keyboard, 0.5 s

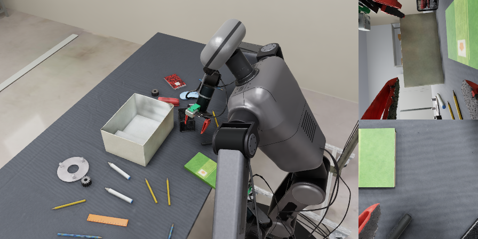R 72 998 1006, -33 87 -37, -75 0 66, 89. L 168 1048 733, -52 6 85, -5 99 -10, 49. Camera 1127, 0 69 72, 100 0 0

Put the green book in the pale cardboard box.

L> d21 f31 w6 q3 l3
